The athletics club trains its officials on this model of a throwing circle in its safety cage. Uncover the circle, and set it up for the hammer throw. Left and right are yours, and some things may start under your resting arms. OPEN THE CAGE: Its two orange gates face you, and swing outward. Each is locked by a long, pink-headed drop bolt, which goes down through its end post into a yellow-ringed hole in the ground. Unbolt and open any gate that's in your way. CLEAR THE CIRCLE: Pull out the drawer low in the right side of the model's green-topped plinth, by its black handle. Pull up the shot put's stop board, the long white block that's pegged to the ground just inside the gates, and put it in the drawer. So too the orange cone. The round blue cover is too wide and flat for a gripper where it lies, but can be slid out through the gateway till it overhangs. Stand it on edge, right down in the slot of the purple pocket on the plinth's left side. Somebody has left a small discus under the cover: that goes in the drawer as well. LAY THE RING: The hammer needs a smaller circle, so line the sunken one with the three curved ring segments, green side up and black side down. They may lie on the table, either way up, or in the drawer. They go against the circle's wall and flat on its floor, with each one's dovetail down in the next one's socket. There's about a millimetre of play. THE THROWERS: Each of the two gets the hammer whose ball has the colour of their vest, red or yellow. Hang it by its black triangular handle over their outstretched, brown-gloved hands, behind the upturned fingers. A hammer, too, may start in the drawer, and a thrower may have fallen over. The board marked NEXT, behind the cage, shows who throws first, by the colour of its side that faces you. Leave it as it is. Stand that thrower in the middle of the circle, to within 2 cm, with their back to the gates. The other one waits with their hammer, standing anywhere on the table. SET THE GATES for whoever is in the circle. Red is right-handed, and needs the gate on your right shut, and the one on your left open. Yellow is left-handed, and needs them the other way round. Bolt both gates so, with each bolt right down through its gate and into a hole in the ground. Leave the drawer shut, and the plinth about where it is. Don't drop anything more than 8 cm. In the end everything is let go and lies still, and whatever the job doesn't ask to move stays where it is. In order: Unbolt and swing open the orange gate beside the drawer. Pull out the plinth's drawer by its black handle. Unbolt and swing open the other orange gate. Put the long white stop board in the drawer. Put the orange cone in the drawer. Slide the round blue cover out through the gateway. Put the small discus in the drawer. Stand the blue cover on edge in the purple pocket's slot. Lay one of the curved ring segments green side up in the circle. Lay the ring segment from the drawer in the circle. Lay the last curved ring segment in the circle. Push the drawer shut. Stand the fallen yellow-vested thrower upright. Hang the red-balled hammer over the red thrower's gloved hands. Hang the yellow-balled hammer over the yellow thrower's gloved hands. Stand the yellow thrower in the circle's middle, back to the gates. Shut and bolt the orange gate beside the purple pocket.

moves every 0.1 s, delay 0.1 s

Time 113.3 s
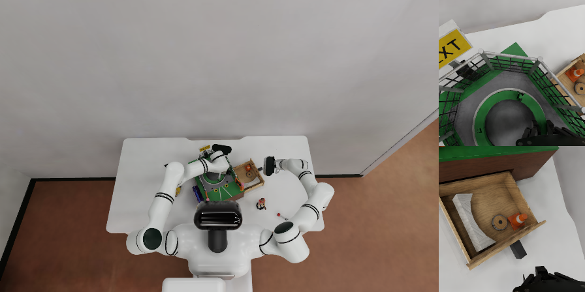C561 R563839408473587541503458591000e594744327 L498828388504598520598500481017e452730345

L499502499
L500501498
hold
L500501500
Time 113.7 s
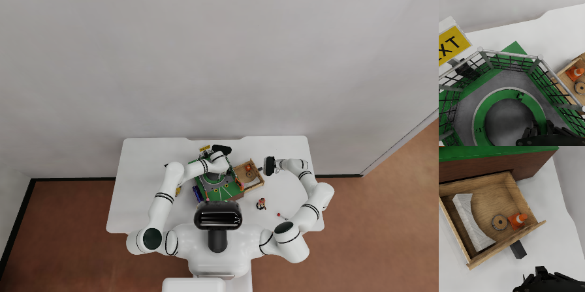C561 R563839408473587541503458591000e594744327 L498828388504598520598500480017e452730345

L500501501
L500501502
L501501502
L500501501
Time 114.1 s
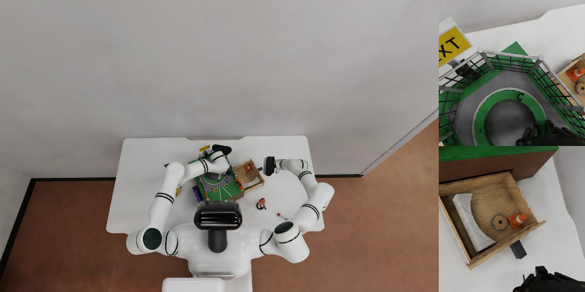C561 R563839408473587541503458591000e594744327 L498829388504598520598500480017e452731345

L499501500
L499501498
L498501498
L500501499
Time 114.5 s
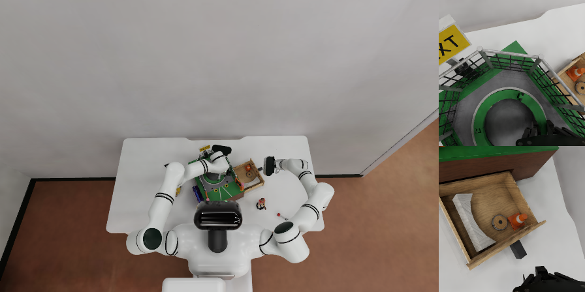C561 R563839408473587541503458591000e594744327 L498829388504598520598500480017e452731345

L501501500
L502501501
L503501501
L502500501
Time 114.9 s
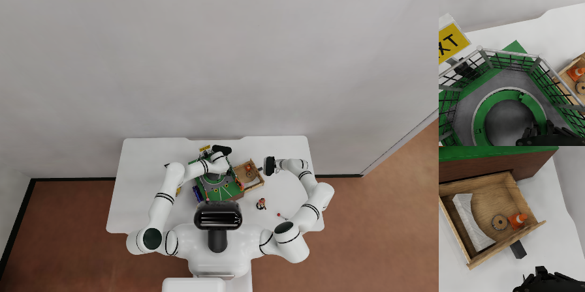C561 R563839408473587541503458591000e594744327 L498829388504598520598500481017e452731345

L500500502
L498501501
L498501499500501500500
L498503500
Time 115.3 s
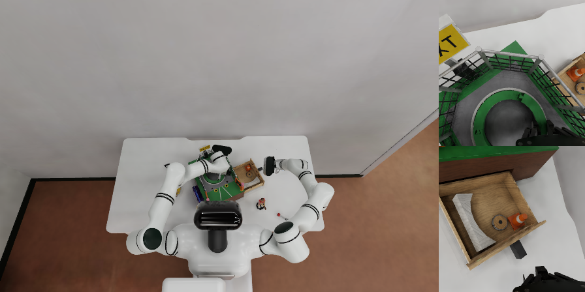C561 R563839408473587541503458591000e594744327 L498830388504598520598500480017e452731345

L498504501
L499504500
L500502500
hold
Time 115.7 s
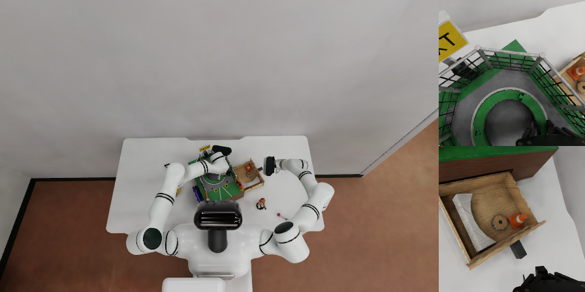C561 R563839408473587541503458591000e594744327 L498831388504598520598500479017e452732344

hold
hold
hold
L500500500500500500514
L500500500500500500509
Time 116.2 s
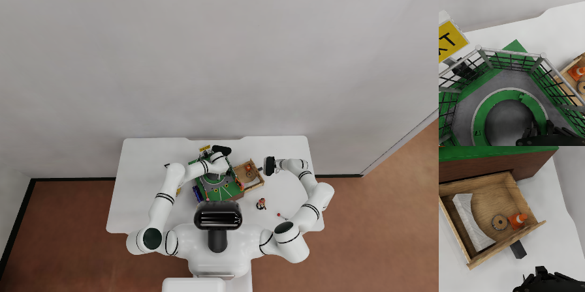C561 R563839408473587541503458591000e594744327 L498831388504598520598500479019e452732344

hold
hold
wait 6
R498510499501499500500 L495486498501500499500
R496521499 L491472496
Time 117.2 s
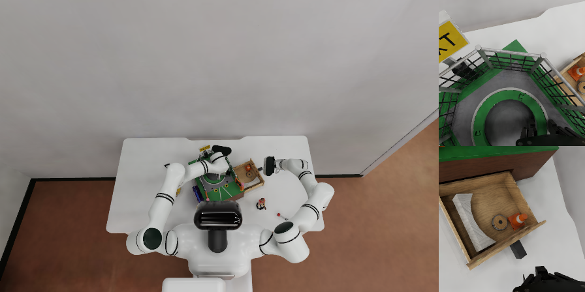C561 R563840408473587541503458591000e594744327 L498830388504598520598500480026e451731345

R496520497 L487473501
R494510497 L484475499503500500522
R493504497 L480473494503500499522
R491504495 L475471495503501499513
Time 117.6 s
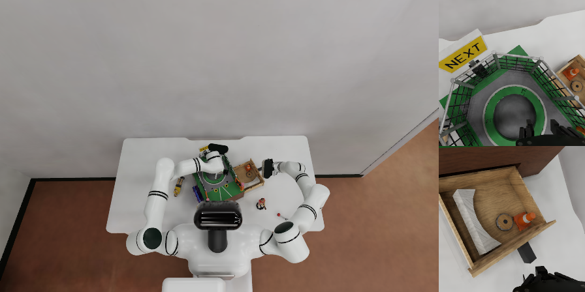C561 R561846407473587542503458590000e592748327 L494819386506597523598499479040e441724347

R491503495 L472473497504500499500
R491501494 L470477495504500500500
R492501494 L469478494503500500500
R488501493 L467483493503500499500
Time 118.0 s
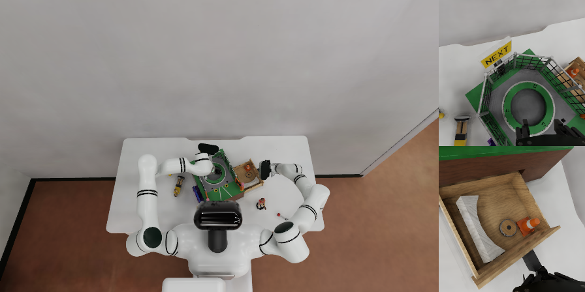C561 R557846406473587542503458590000e592748326 L484809383507596527598498478047e427717347

R483501491 L464488493
R481501490 L463491492502499500500
R481500491 L464497493503499499500
R481499492 L463504492
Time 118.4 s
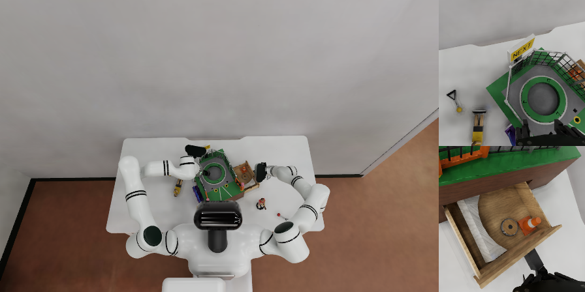C561 R551847402473587541504458591000e593747326 L471804379509595530598498478047e413713343

R480498493 L462507491502500500500
R479498493 L465511492503500500500e466509479
R479499493 L466517492e469513478
R478499492 L467519491501499499500
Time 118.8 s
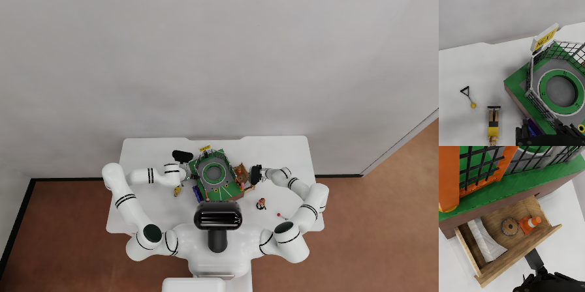C561 R545847399474587542504458591000e593747326 L458807376510594534597498477047e400714337

R479499492e495510496 L469522492502499499500
R479499492e495512495 L471525492503500500500
R480500491 L474526491
R480501490 L476528492502500500500
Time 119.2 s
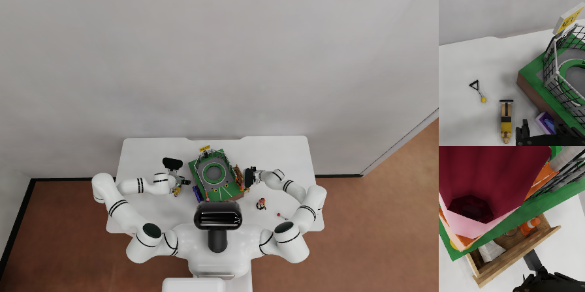C561 R537846396473587542503458591000e591750326 L447815374511592537597498477047e390719327

R480501490 L477530493503499500500e485525474
R480500490 L479532491503499500500e487527472
R488500494 L482533491503500499500
R495500498 L484533492503500499500
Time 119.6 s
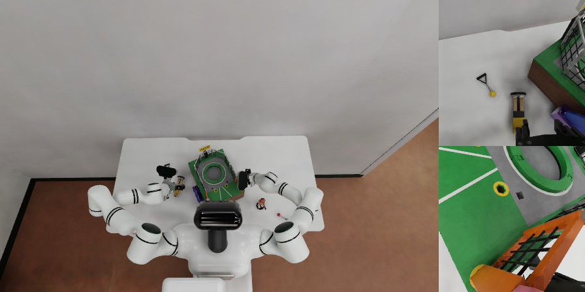C561 R529846392474587542503458591000e588753325 L438827371511590541597499477047e384728318

L486531493503500500500
L492521494
L494517495501500499500
L495517497502500499500e500520479
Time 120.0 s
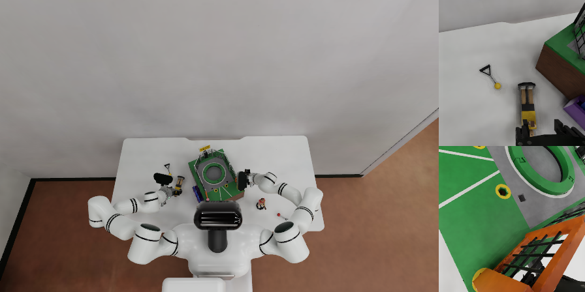C561 R529846392473587542502457590000e588754325 L432838369511589545597500476047e383737310

L494517495e501521478
L497514495501499499500
L497511497
L497509497
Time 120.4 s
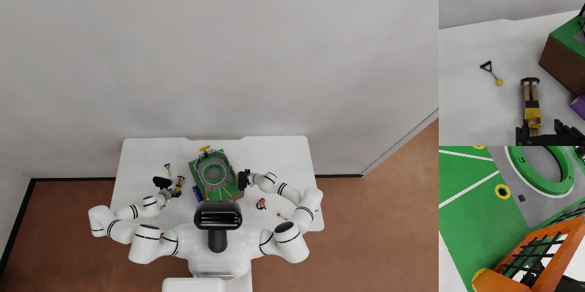C561 R528846392473587542502458591000e588754325 L430844368512587547597500476047e383743302

L498508498501500500500
L498508498e503512485
L498507498e503513484
L499507497501499499500
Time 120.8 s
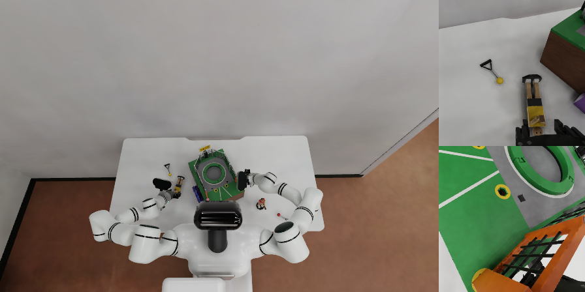C561 R528846392473587542502458591000e588754325 L429848368512586549597501475047e384747298

L499506497
L499503498
hold
hold
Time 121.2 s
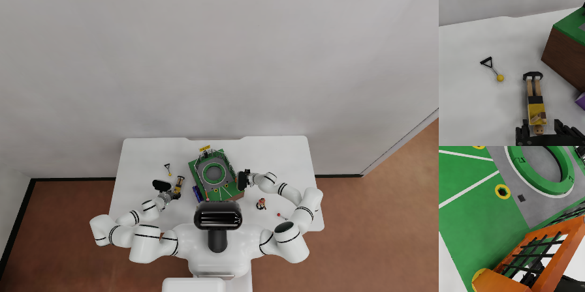C561 R528846392473587542502458591000e588754325 L429849368513586550597500475047e385750295

hold
L501508503
L502515507500499500500
L505518509
L506517509500499500500e515519500
L505511506e512515496
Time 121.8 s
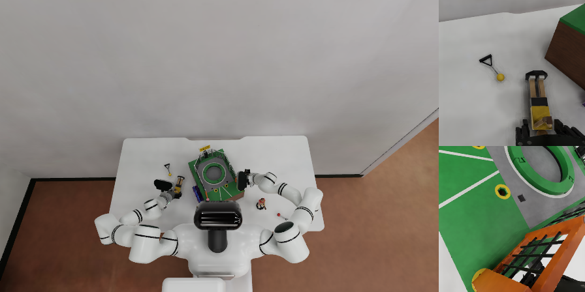C561 R528846392473587542502458591000e588754325 L429855371512586550597501476047e388753297

L504505500499498498472
L500502499499499499472
L499500500500500500483
L498500499500500501489
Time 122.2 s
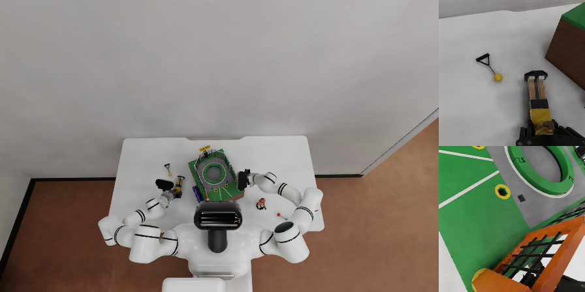C561 R528846392473587542502458591000e588754325 L431857372512586550597499477031e390757296

L499500499500500501489
L500500500500500500489
L500485500
L500470500
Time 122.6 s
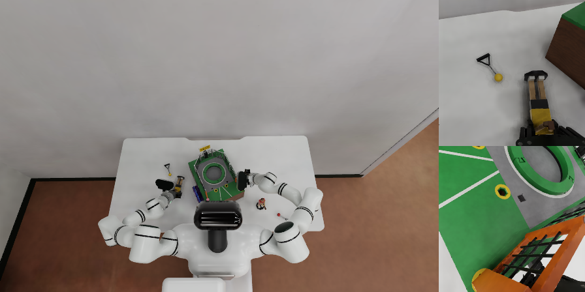C561 R528846392473587542502458591000e588754325 L430856371512586549597500477032e390756296

L499477502
L498493502e499501495
Le502504495
hold
